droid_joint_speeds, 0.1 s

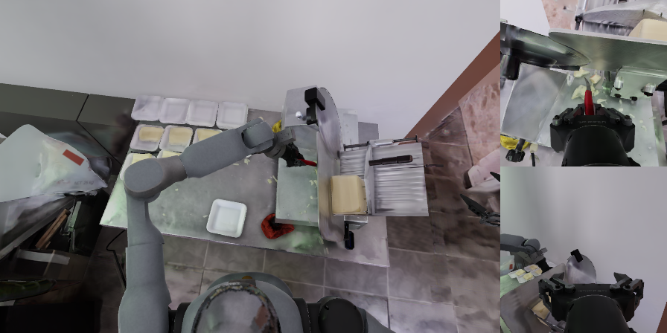R joints -154 29 152 82 64 -34 -81, 293 -577 597, 84 48 -26, 50 -87 3, 102. L joints -30 -81 72 -71 -76 39 32, 516 -241 261, 4 -63 -77, -100 -6 0, 18. Camera 69 -23 1247, 41 -1 -91, -3 -100 0

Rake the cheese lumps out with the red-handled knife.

[0.00, 0.00, 0.00, 0.00, 0.00, 0.00, 0.00, 0.00, 0.06, -0.02, 0.03, -0.01, 0.00, -0.04, -0.07, 1.00]
